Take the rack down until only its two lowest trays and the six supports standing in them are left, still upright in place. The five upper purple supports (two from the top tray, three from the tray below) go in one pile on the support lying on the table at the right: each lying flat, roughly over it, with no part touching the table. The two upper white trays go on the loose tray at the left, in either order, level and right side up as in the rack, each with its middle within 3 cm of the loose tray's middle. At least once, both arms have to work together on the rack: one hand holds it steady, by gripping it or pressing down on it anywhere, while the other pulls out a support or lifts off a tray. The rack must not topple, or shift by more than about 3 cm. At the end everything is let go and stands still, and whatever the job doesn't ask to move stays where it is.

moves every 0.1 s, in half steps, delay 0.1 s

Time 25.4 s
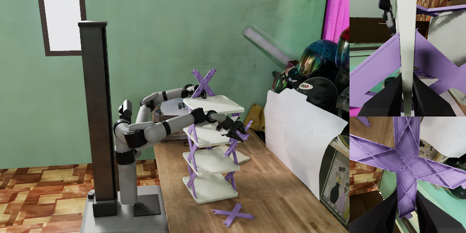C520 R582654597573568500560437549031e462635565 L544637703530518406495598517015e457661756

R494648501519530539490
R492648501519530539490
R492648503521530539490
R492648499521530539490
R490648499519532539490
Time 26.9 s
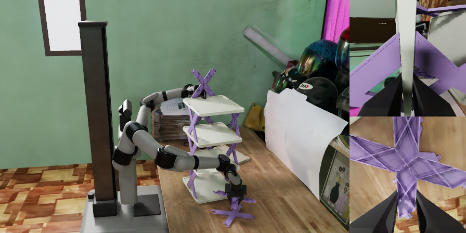C520 R576740599503599512598499482031e492662573 L544637703530518406495598517015e457661756

R500496498
R500496498
R500496498
R502496498
R502496498
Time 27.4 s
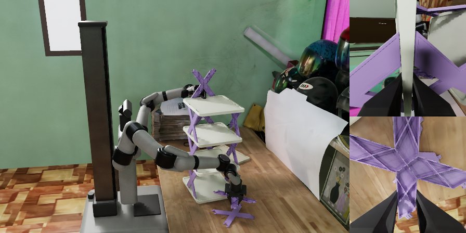C520 R576740599503599512598499481031e492662573 L544637703530518406495598517015e457661756

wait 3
R500528498500504500490
R498560498502506500490
R496590499502508500490
R488606500502508502490
R490588503
R495564503
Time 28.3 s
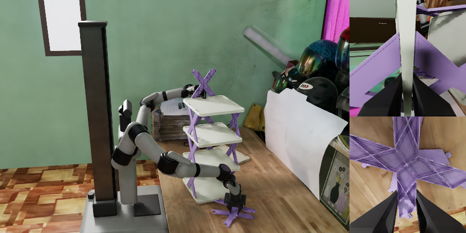C520 R576756599504599512597499475031e494669573 L544637703530518406495598517015e457661756

R502534500
R503510505
R504500503500496498516
R504500501498496498516
R502500500498498498515
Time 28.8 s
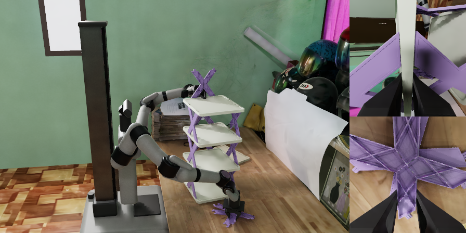C520 R575762599503599513597501474038e495673574 L544637703530518406495598517015e457661756

hold
hold
hold
hold
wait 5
R500466500500500500540
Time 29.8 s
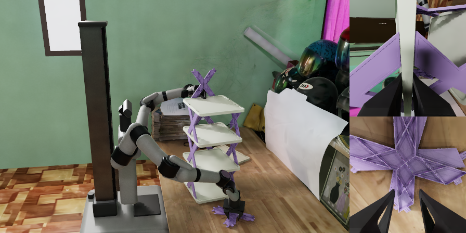C520 R575762599504599513597499475046e495673574 L544637703530518406495598517015e457661756

R500434500500500500540
R502390498505502497530
R501368494506506497510
R498360502515510492500
R498358512526514487500
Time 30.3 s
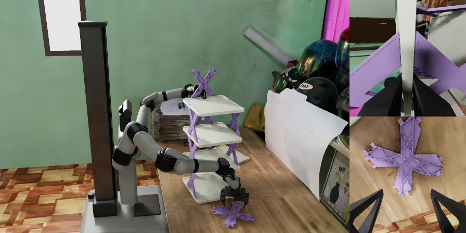C520 R575742601506598517597498476090e491663571 L544637703530518406495598517015e457661756

R498356512528516486500
R499356508526518483500
R498358514528516484500
R496358514530514484500
R496360512528516486500
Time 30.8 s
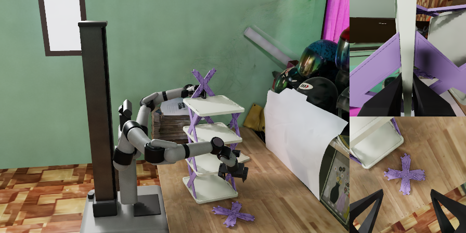C520 R575707607522589540593493464090e479651565 L544637703530518406495598517015e457661756

R496360512528516486500
R496358518528514484500
R496358518528514484500
R496358516530514486500
R494358517530514486500
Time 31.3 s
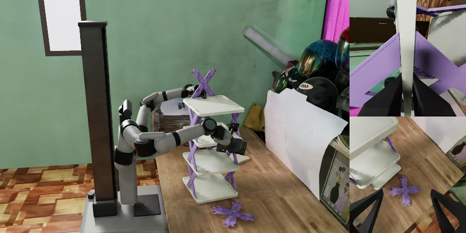C520 R574672613539572558587492451090e471643563 L544637703530518406495598517015e457661756

R496360516528516486500
R496358516528514486500
R493358523530510484500
R492362531532508486500
R482376556530498488500
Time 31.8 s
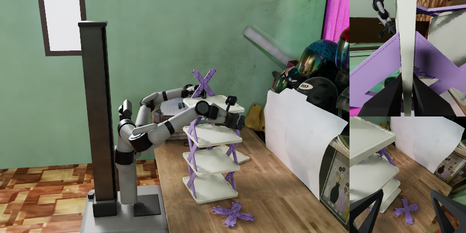C520 R573637617555548569580495440090e467637564 L544637703530518406495598517015e457661756

R477386578528490490500
R468414605525476491500
R461438622521464493500
R458470631517456496500
R452486641512450498500
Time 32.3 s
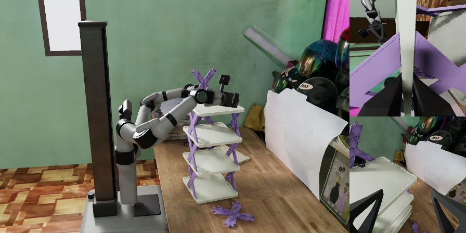C520 R567614640545527585588499453090e472635569 L544637703530518406495598517015e457661756

R450496641510448499500
R453502637510450499500
R455502635510450499500
R456502631508448499500
R454500627508448499500
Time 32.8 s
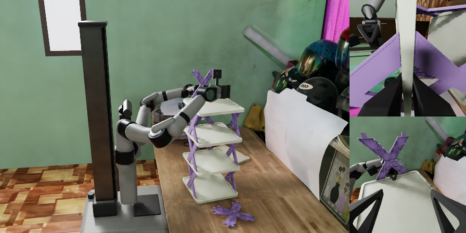C520 R554614674505519598600500495090e487639579 L544637703530518406495598517015e457661756

R453498625508450501500
R460498600506460503500
R467496578504468503500
R480492540504482501500
R492490511502494498500
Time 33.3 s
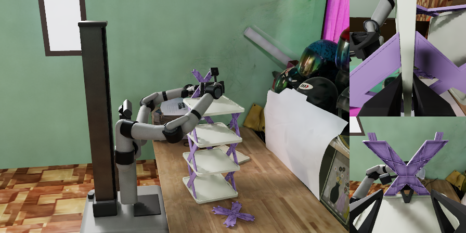C520 R546615699471514595596501529090e499641597 L544637703530518406495598517015e457661756

R496490497
R498492498
R498492498
R496492497
R498494498
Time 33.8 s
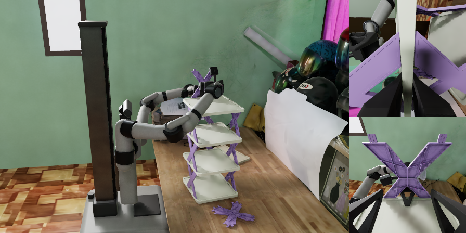C520 R545615700469514594595500531090e500642598 L544637703530518406495598517015e457661756

R498496498
hold
hold
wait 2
R492498529
R484500558
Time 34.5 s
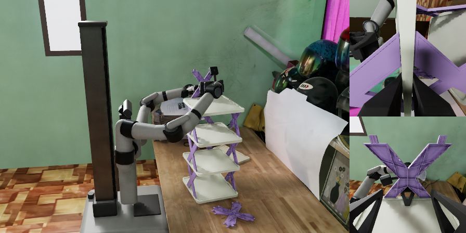C520 R545615700470514594595500531090e500641599 L544637703530518406495598517015e457661756

R478502576
R476504575500500500500
R488502545
R496504518
R501504504498502502460
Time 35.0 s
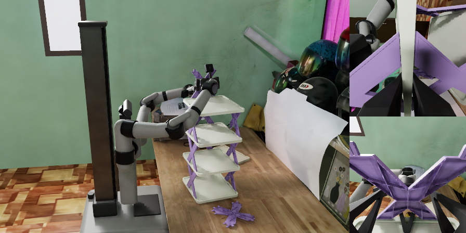C520 R541614713470514594595498531090e502641605 L544637703530518406495598517015e457661756

R504504503498502502460
R502504502500500502460
R502496502502500500460
R502496500502500500460
R502496500500500500460
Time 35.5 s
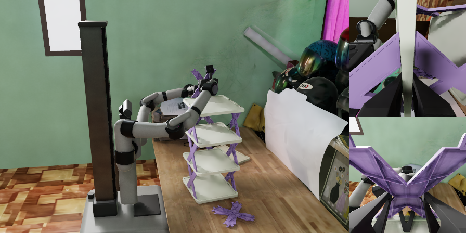C520 R541615713470515594595500530057e502641606 L544637704530518406495598517015e457661756

R502496500500500500460
R502480498
R502464498
R498450498
R494454501
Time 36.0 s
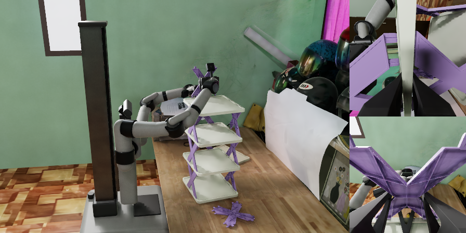C520 R542610712470513595595499530057e501639608 L544637704531518406495598517015e457661756

R493486507
R493504509
R493510505
R498510502
R498510502
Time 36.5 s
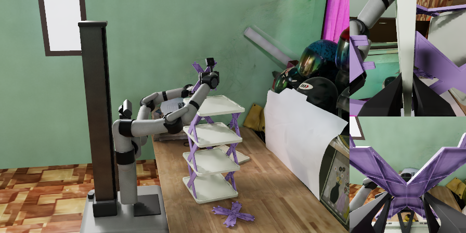C520 R542605713471513595595498530057e499636610 L544637704531518406495598517015e457661756

R498508502
R498504502
hold
hold
hold
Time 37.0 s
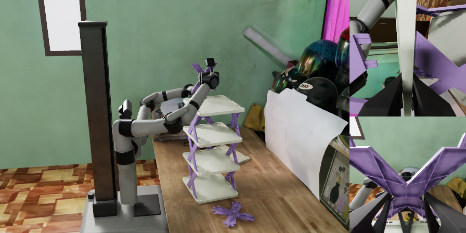C520 R542606712471513595595499530057e499636609 L544637704530518406495598517015e457661756

R508500473500510500490
R514498443498520498490
R532494399498532498490
R550496374498540500490
R551498362498544500490
R545496363496544499490
